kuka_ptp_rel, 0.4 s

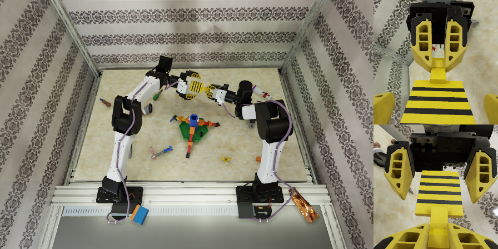R joints 8 118 59 53 -56 -52, 463 -98 169, 42 90 -5, 63 -26 73, 16. L joints -18 138 119 -27 65 93, 479 -36 176, -5 -95 -31, -64 27 -72, 84. Camera -173 -11 966, 49 2 -87, 0 -100 -2

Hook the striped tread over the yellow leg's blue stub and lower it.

R: PTP_REL {A1 -0.01, A2 0.00, A3 0.00, A4 -0.04, A5 -0.05, A6 0.00}
R: GRIP(0.0)
L: PTP_REL {A1 0.00, A2 0.00, A3 -0.07, A4 0.27, A5 0.01, A6 -0.14}
L: GRIP(24.1)
